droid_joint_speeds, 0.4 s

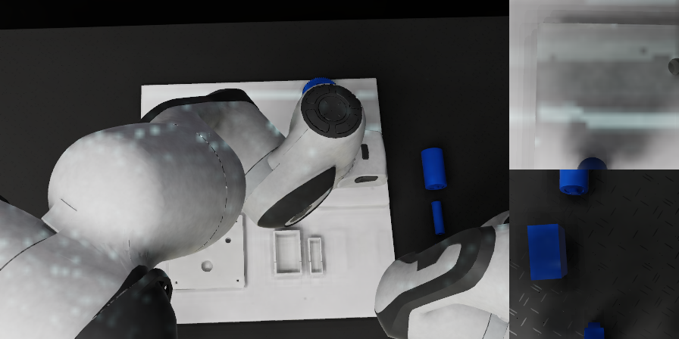R joints -14 15 3 -169 13 184 20, 291 -327 25, -1 0 -100, 1 -100 0, 52. L joints -25 35 -14 -119 17 152 -7, 446 -124 45, 1 0 -100, 0 -100 0, 15. Camera 147 -23 1006, 32 -2 -95, -6 -100 0

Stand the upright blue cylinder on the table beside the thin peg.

[0.00, 0.00, 0.00, 0.00, 0.00, 0.00, 0.00, 0.33, 0.24, -0.22, -0.04, -0.31, -0.02, 0.10, 0.19, 0.89]
